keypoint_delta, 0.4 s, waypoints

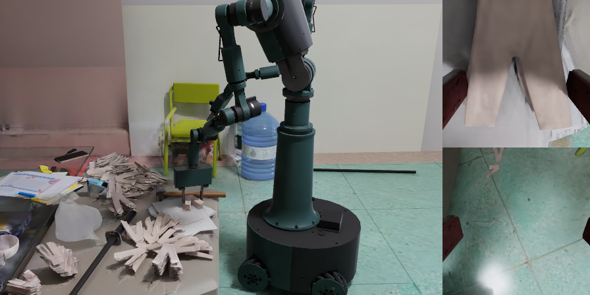R -47 747 2518, -49 85 19, 36 0 93, 86. L -118 899 1848, -4 100 3, 95 3 32, 66. Base. Head 32 64. Camera 942, 0 34 94, 100 0 0

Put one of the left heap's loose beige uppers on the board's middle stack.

R500500500500500500500500500 L499504503518500509480499496 B500500500 E499499
